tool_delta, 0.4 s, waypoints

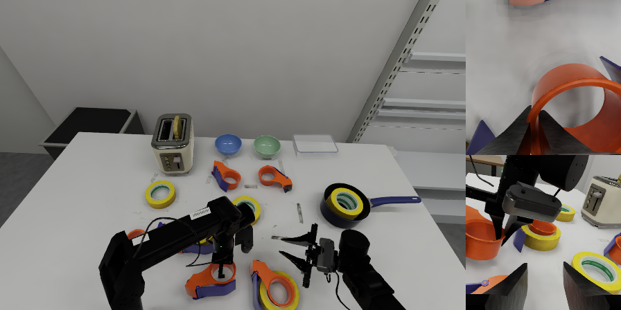R 160 655 264, -92 18 36, 32 -21 92, 30. L -17 735 249, 2 98 -17, -6 -17 -98, 7. Camera 802, 1 72 70, 100 -2 0

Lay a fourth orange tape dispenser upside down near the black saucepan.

R500500500500500500501 L510493463487552488493
